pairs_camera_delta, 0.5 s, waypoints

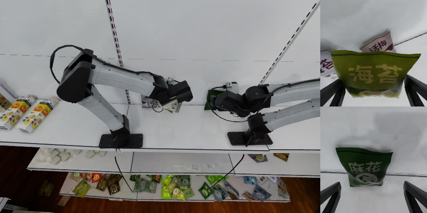R 318 -32 732, -3 -25 97, 100 -4 2, 97. L 38 -26 704, 10 -3 99, 94 34 -8, 86. Camera 617, 2 -67 -74

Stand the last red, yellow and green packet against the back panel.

R: position x=+47 y=-28 z=-54 rotation rx=-7.6 ry=-6.0 rz=-6.0 grip=+1 | L: position x=+83 y=+3 z=+12 rotation rx=+10.6 ry=+3.0 rz=-11.4 grip=-4
